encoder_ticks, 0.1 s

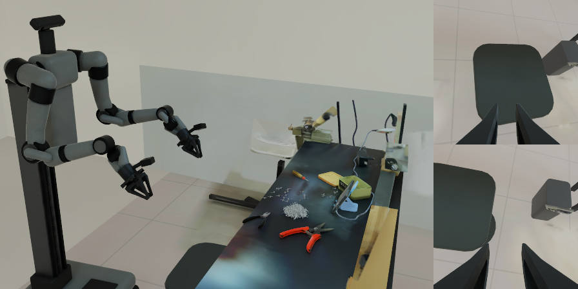R joints 13 15 -2 -124 2 62 -1, 548 -222 42, 71 -4 -70, 8 -99 13, 31. L joints 6 15 5 -111 18 54 -17, 592 202 44, 71 -32 -63, -20 -95 26, 17. Torso joints 707. Base. Camera 1267 -1656 816, -29 89 -34, 95 30 0
2195,2222,2024,636,2070,2750,2038,31,2115,2221,2109,783,2252,2665,1859,17,707,0,0,2048

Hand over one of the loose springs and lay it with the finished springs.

2206,2214,2012,593,2072,2796,2039,31,2115,2211,2115,783,2285,2685,1829,18,707,0,0,2048
